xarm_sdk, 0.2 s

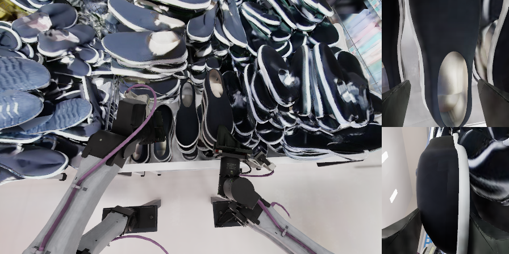R 275 -124 288, 98 -20 6, 6 -1 -100, 42. L 302 107 195, 53 -19 -82, -1 -98 21, 71. Camera 109 -5 764, 35 -4 -94, -5 -100 3
right.set_servo_cartesian([274.9, -123.5, 288.4, -86.5, 0.3, -101.3])
right.set_gripper_position(411)
left.set_servo_cartesian([302.0, 107.4, 195.0, 165.4, -31.6, 6.9])
left.set_gripper_position(697)

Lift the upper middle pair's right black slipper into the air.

right.set_servo_cartesian([275.0, -118.8, 288.5, -86.6, 0.2, -100.5])
right.set_gripper_position(264)
left.set_servo_cartesian([304.7, 110.9, 200.6, 166.2, -32.7, 8.0])
left.set_gripper_position(703)
